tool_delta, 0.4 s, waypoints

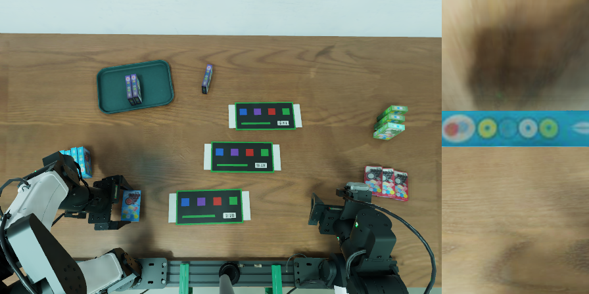R 287 697 110, 4 64 77, 100 0 -6, 90. L -243 758 102, 43 90 1, -2 0 100, 82. Camera 799, 1 94 33, 100 -1 0

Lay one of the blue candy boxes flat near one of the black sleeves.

R500500500 L502499514500496499498
